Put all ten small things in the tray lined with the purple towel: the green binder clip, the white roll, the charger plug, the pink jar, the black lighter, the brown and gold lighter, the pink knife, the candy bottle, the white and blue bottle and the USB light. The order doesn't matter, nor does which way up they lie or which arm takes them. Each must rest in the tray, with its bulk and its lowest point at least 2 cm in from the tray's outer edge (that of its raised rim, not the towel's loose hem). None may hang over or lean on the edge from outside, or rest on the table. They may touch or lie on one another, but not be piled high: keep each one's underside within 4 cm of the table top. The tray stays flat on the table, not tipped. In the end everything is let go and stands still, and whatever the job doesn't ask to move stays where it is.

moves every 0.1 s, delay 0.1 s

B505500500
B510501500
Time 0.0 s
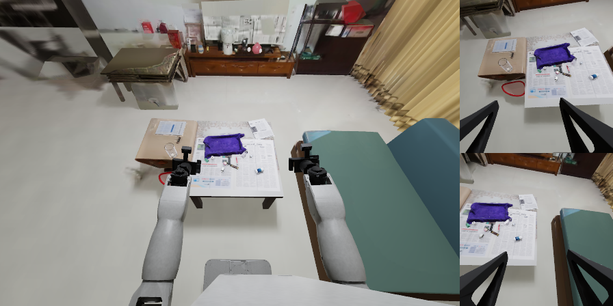C556 R588680364508560580599486502089e579653212 L445685361493563578599513498089e451653211 E500555

B515502500
B518502500
B519503500
B520504500
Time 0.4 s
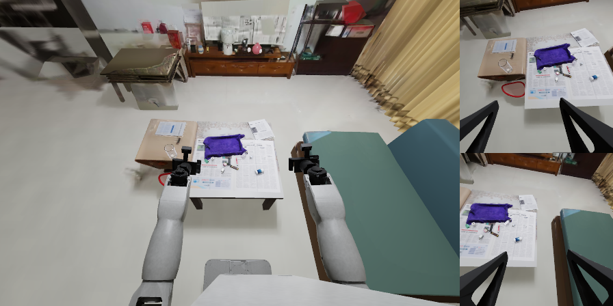C556 R591683366508560580599486501089e582656213 L448688364494563578599513497089e454656213 E500555

B520504500
B520504500
B520504500
B520504500
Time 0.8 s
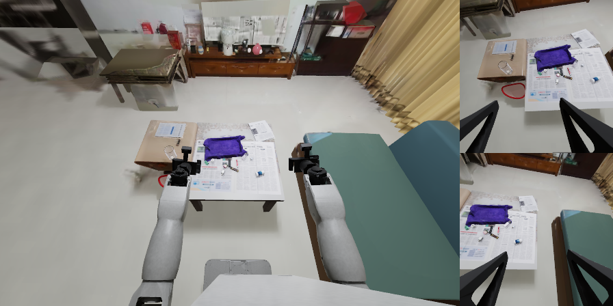C556 R589680366507560580599486502089e581654214 L445686364493563578599513498089e453654213 E500555

B520504500
B520504500
B520504500
B519503500
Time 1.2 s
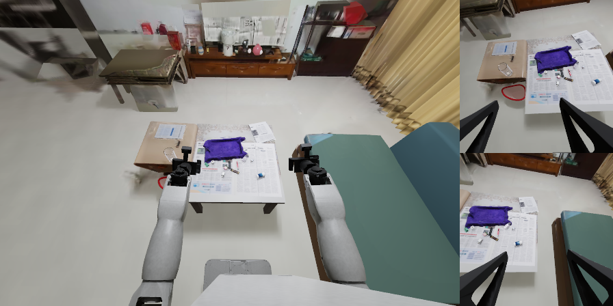C556 R596678365508560580599486501089e588651213 L453684363493563578599513498089e460652212 E500555

B519503500
B519503500
B520504500
B520504500
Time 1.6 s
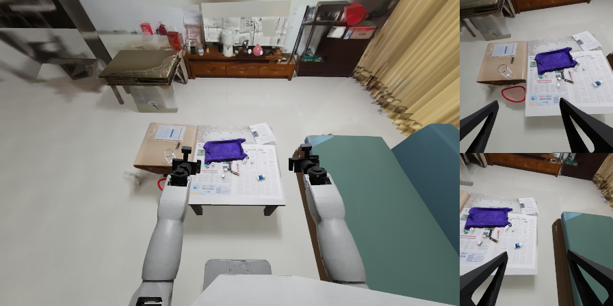C556 R590676361508560580599486501089e581650209 L447682360494563578599513497089e453650209 E500555

B520504501
B520504501
B520504500
B520504500
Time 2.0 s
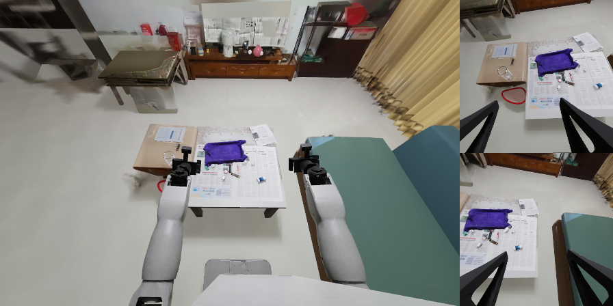C556 R587679365507560580599486502089e579652213 L444685363493563578599513498089e451653212 E500555

B520504500
B520504500
B520504500
B520504500
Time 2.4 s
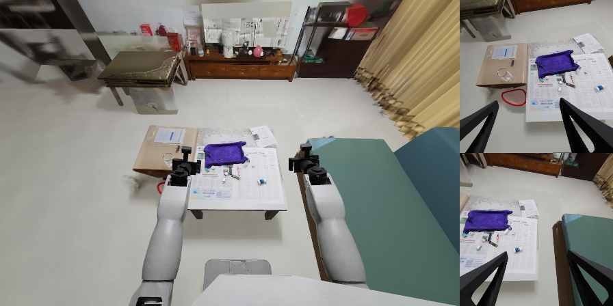C556 R595680361509560580599486500089e584654209 L452686362495563578599513496089e456654211 E500555

B520504500
B519504500
B519504500
B519503500
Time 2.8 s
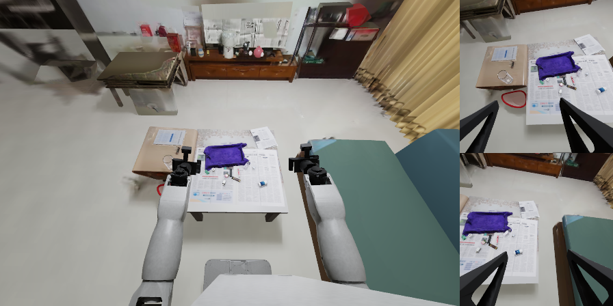C556 R590678366508560580599486501089e580652215 L446684365494563578599513497089e452652214 E500555

B520503500
B520503500
B520504500
B520504500
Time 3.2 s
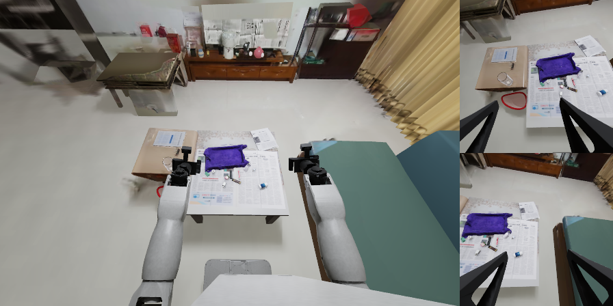C556 R592681360508560580599486501089e582655207 L448687358494563578599513497089e454655207 E500555

B520504500
B520504500
B520504500
B520504500
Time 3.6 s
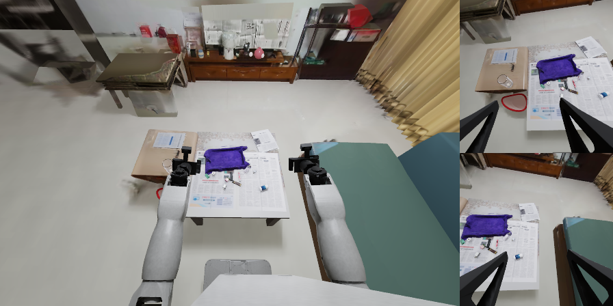C556 R589679365508560580599486501089e580653213 L446685363494563578599513497089e453653212 E500555

B520504500
B520504500
B519504500
B519504500
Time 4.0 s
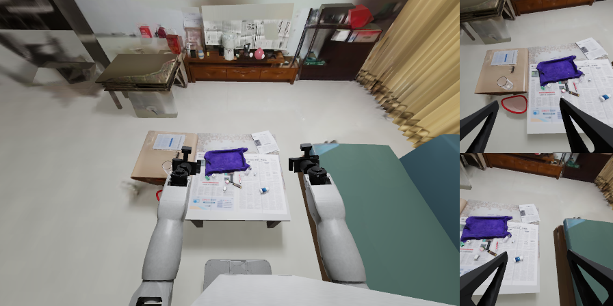C556 R590678366508560580599486501089e580652214 L447684364494563578599513497089e453652213 E500555

B519504500
B520503500
B520503500
B520503500
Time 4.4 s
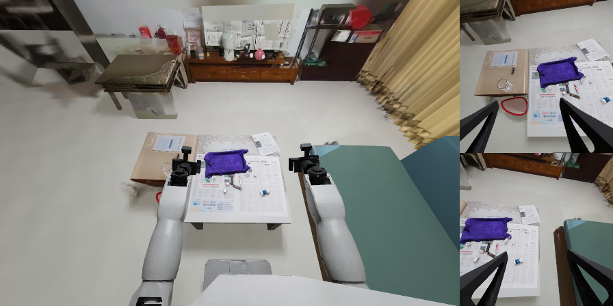C556 R591679366508560580599486501089e581652214 L447685364494563578599513497089e453653214 E500555

B520504500
B520504500
B520504500
B520504500
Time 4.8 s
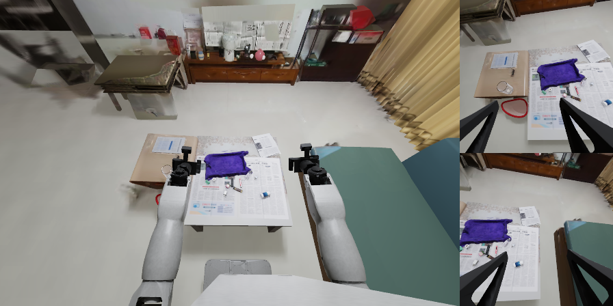C556 R586682363508560580599486500089e576655211 L442687362494563578599513497089e448655211 E500555

B520504500
B519504500
B519504500
B519504500
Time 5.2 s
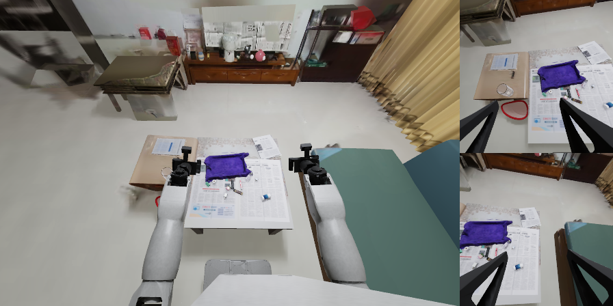C556 R589680364508560580599486501089e580653212 L446685363494563578599513497089e452653212 E500555

B520504500
B520504500
B520504501
B520504501
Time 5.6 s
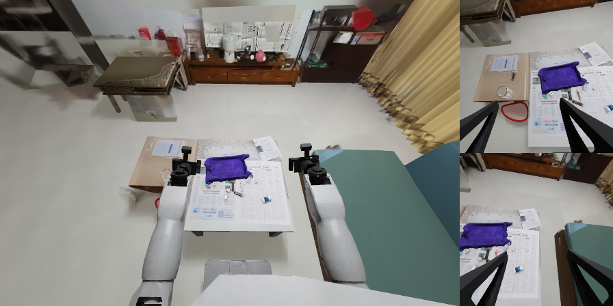C556 R589676367507560580599486502089e582650215 L446682363493563577599513499089e454650213 E500555

B520503500
B520503500
B520503500
B520504500
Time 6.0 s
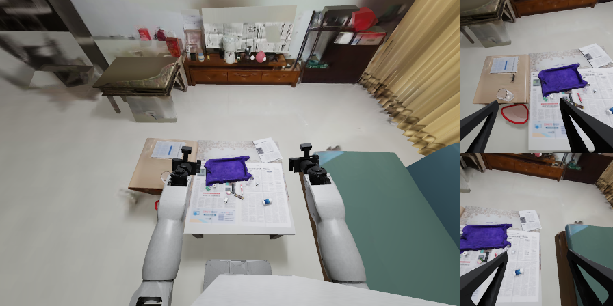C556 R588678364508560580599486501089e578651212 L445683363494563578599513497089e450651212 E500555

B520504500
B520504500
B520504500
B519504500
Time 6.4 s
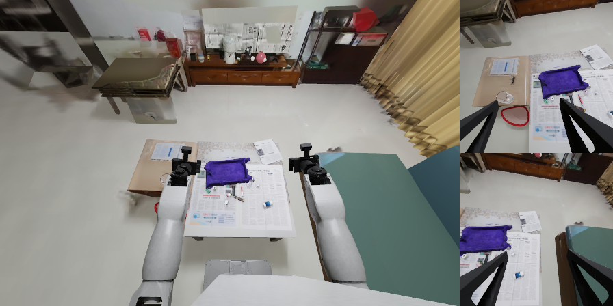C556 R590681367509560580599486500089e580655215 L447687367494563578599513496089e452655216 E500555

B519504500
B519504500
B520504500
B520504500
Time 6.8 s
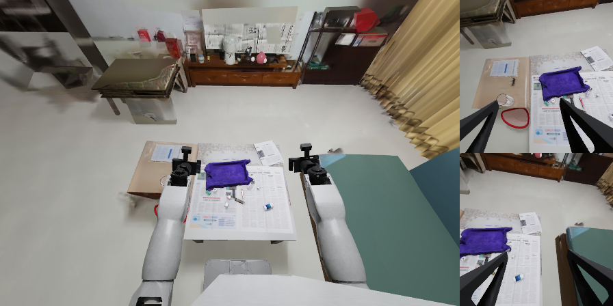C556 R590678366508560580599486501089e581652214 L446684364494563578599513497089e453652213 E500555

B520504500
B520504500
B520503500
B520503500
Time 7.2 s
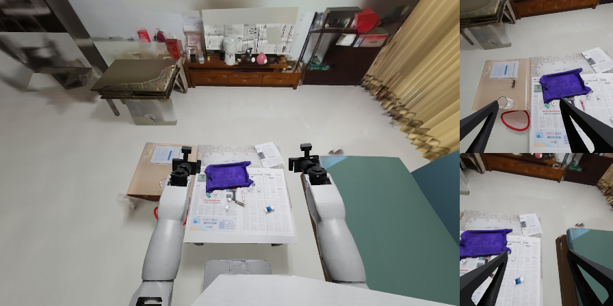C556 R591679363508560580599486500089e581652211 L447685363494563578599513496089e453653212 E500555

B520503500
B520504500
B520504500
B519504500
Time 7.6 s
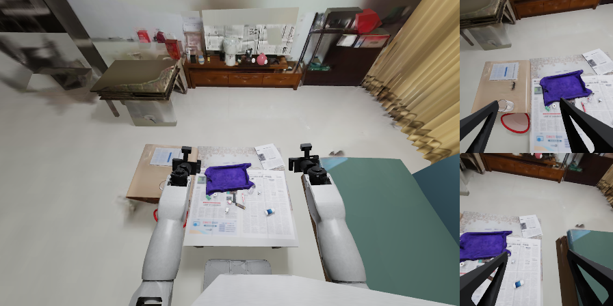C556 R590678366509560580599486499089e578652214 L447684367495563578599513495089e450652216 E500555

B519504500
B519504500
B520504500
B520504500
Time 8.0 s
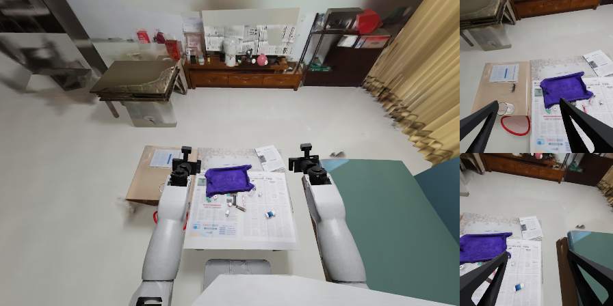C556 R587679363507560580599486502089e579653211 L444685361493563578599513498089e451653210 E500555

B520504500
B520504500
B520504500
B520504500
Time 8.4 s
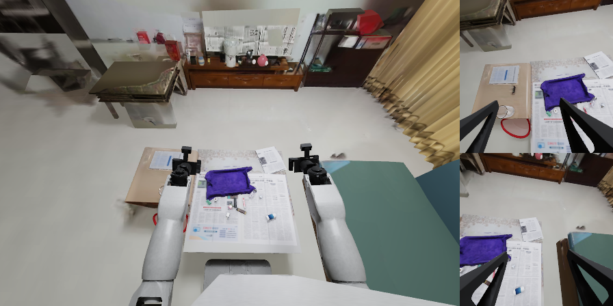C556 R588678362508560580599486501089e579651210 L445683361494563578599513497089e451651210 E500555

B520504500
B520503500
B520503500
B519503500
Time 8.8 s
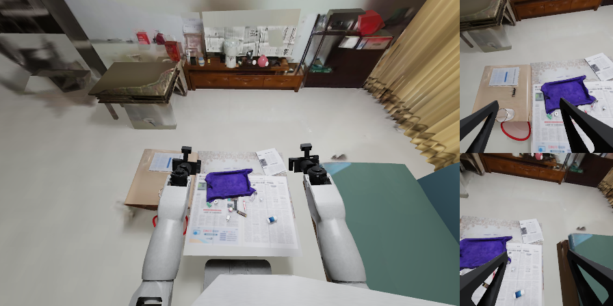C555 R592671369509560580599486500089e581645217 L449677369495563578599513496089e453645218 E500555

B519504500
B519504500
B520504500
B520504500
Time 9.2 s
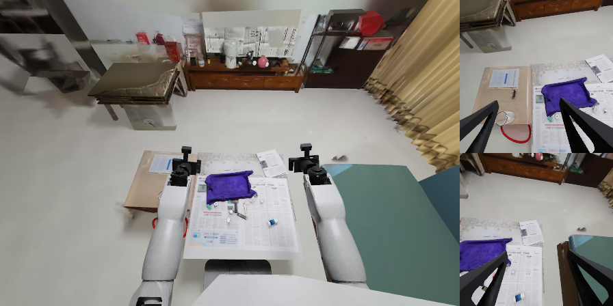C556 R587679364508560580599486501089e578653212 L444685362493563578599513498089e450653211 E500555

B515503500
B510503500
B505502500
hold
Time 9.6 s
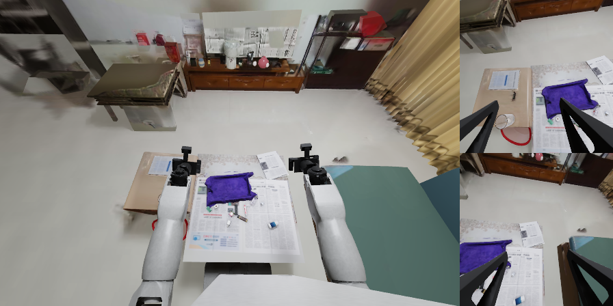C556 R590678364508560580599486501089e582653211 L447684362494563578599513497089e454653211 E500555

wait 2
R500507500e500507500 L500507500e500507500
R500514500e500514500 L500514500e500514500
R500520500e500520500 L500520500e500520500
R500522500e500522500 L500522500e500522500
R500522500e500522500 L500522500e500522500
